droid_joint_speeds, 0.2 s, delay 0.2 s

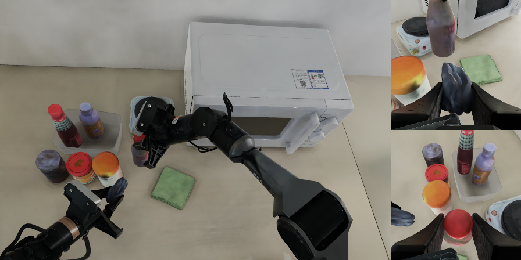R joints 31 104 -81 42 43 -64, 341 46 211, 20 66 -72, 96 -30 -1, 33. L joints -42 69 -8 -2 -26 1, 222 111 140, 66 -55 -50, -64 -77 0, 29. Camera 0 -4 881, 48 -11 -87, -5 -99 10

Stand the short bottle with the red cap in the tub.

[0.10, 0.24, -0.48, -0.41, 0.07, 0.61, 1.00, 0.07, 0.01, -0.01, 0.10, 0.01, -0.06, 1.00]
